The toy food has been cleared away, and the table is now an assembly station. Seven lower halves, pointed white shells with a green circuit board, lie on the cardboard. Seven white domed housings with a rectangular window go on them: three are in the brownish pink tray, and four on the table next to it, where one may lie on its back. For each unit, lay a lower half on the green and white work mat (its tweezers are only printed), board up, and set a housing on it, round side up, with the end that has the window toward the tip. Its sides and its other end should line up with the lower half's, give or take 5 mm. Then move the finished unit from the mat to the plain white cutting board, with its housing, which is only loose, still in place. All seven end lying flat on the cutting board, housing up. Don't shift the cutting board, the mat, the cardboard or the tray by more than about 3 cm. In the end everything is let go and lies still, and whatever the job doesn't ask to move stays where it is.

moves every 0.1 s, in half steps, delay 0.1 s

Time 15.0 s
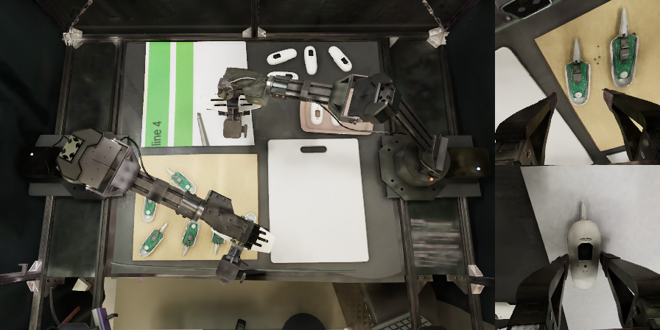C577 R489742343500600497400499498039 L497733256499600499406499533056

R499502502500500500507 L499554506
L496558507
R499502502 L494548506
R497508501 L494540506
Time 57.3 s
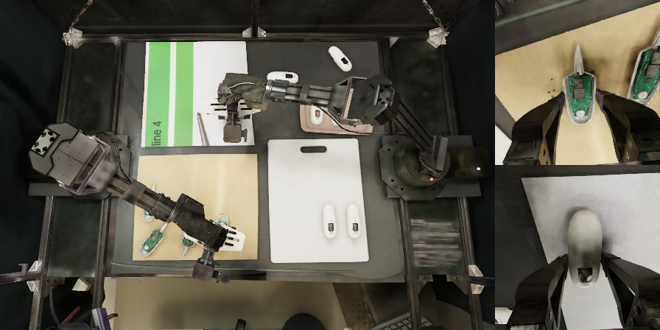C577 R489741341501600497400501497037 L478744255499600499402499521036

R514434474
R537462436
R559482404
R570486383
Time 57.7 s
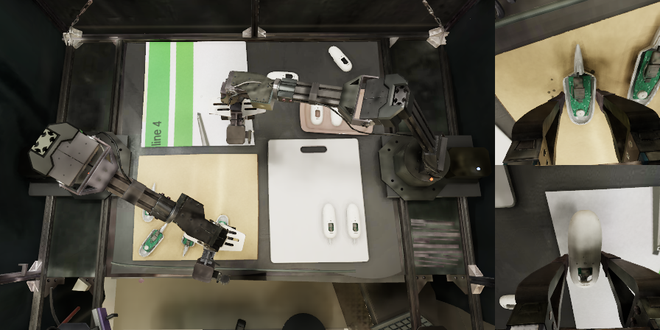C577 R494733335501600497400501498037 L478744255499600499402499521036

R578492376
R584494379499498502500 L500458500
R585498380 L500418500
R583498381 L506416515
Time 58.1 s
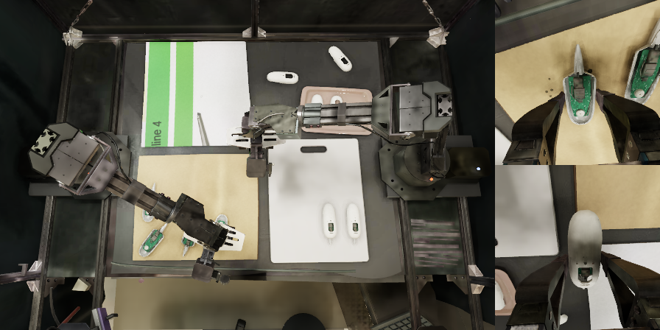C577 R506732313500600497400500498037 L477742255497600500402497521036

R585500380497498501500 L513436530496498495500
R586502378 L520464577496494495500
R585502380 L524476615497490496500
R587504381 L522484644497488496500
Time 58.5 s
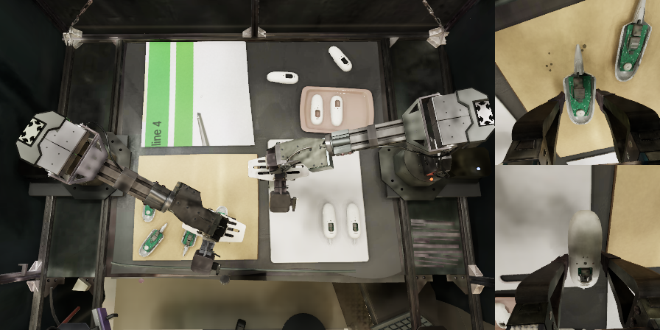C577 R520731292499600497400499498037 L479734263497600499402497520036

R587504381496498498500 L522488653499488497500
R586510387 L522488653499486497500
R582514390 L520490652499486497500
R564526419 L519488654500488496500
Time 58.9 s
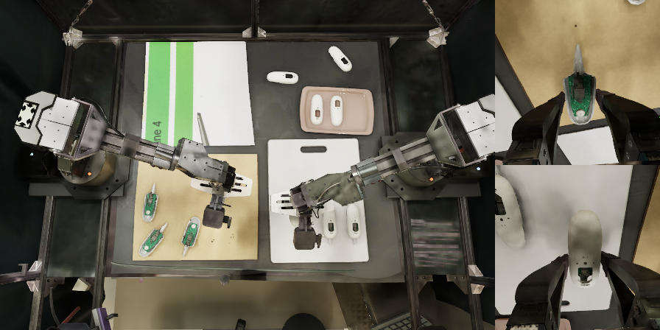C577 R533731270498600495400498498037 L482733290497600499401498512036

R548536444 L520488652500488496500
R526548478 L522488653500488496500
R515560497 L524490652499488497500
R511558506 L524508649499488497500
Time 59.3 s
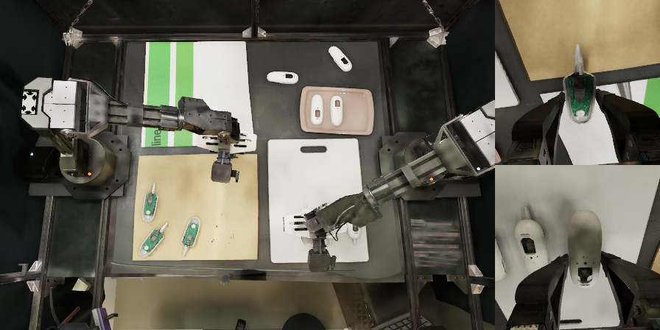C577 R540735260497600495400497496037 L485733317499600499400499505036

R512550507 L522526644499488497500
R512538507 L520536611499492497500
R512532507 L515542577501494498500
R512524507 L514536537
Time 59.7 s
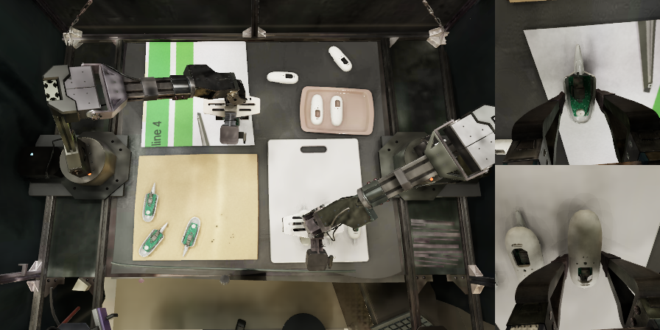C577 R540741260497600495400497497037 L487738340499600498400499498036

R512520507 L511528513
R512516507 L509516505
R511514506 L505512503
R512516507 L504506502
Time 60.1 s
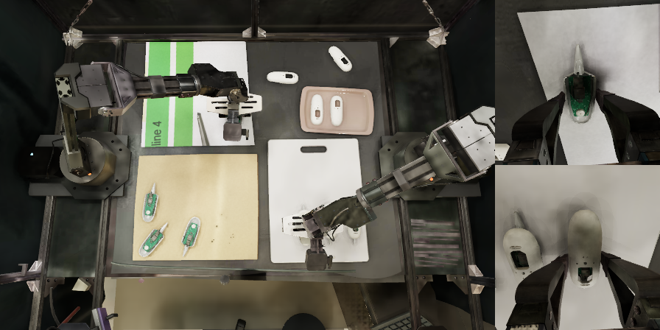C577 R540742260497600495400497497037 L489743343499600499400499497036

R512516507
R509510505
R505506503
R502504501
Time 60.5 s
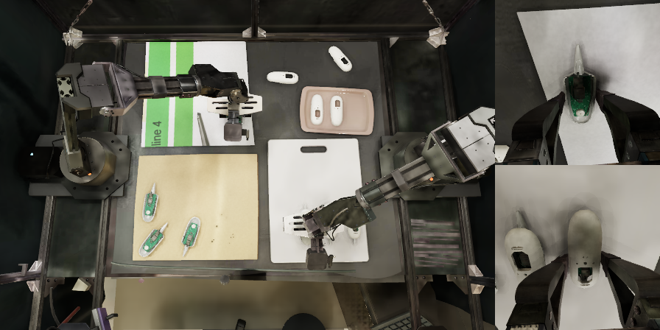C577 R541743261499600495400499497037 L489744343500600499400500498036

hold
hold
hold
hold
R500502500500500500516 L500500500498500499521
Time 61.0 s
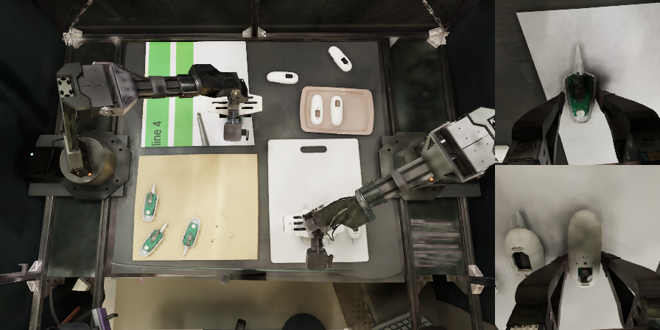C577 R541744261499600496400499497037 L489744343500600499400500498036

R500502500500500500516 L500502500498500499521
R500460500500500500510 L500460500500500500513
R502414501 L499416502
R495414497 L491416488
